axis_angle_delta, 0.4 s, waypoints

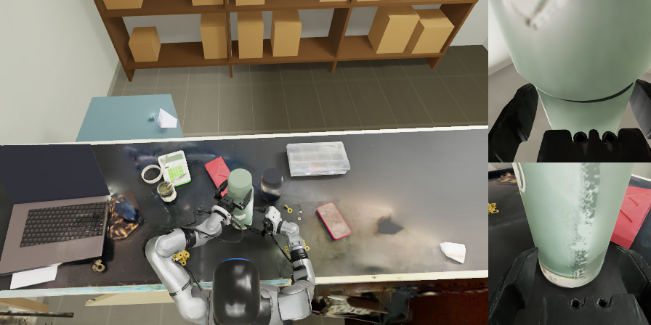R 353 -35 63, 44 89 -14, 89 -45 -2, 78. L 369 5 291, 85 -53 2, 53 85 0, 82. Camera -128 -16 1148, 57 0 -82, -3 -100 -2

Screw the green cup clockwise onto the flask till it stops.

right position: 0.1 -0.1 0.2; rotation: -0.24 -0.83 0.51 0.4; gripper: 7.6
left position: -0.6 -1.0 -0.2; rotation: -0.01 0.02 -1.00 15.2; gripper: 7.0
